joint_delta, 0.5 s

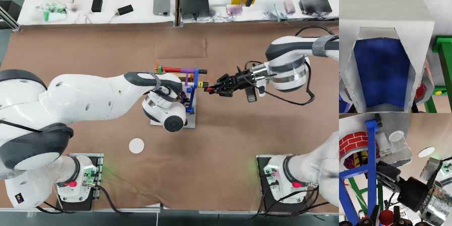R joints 62 -11 -34 -150 85 131 67, 340 -148 234, -9 88 -47, -94 9 33, 18. L joints -61 24 1 -121 75 148 57, 373 9 87, 63 -5 -77, 8 100 0, 56. Camera -10 28 930, 33 2 -94, 0 -100 -3

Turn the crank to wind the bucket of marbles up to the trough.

R500500500500500500500482 L500504501502505505495460
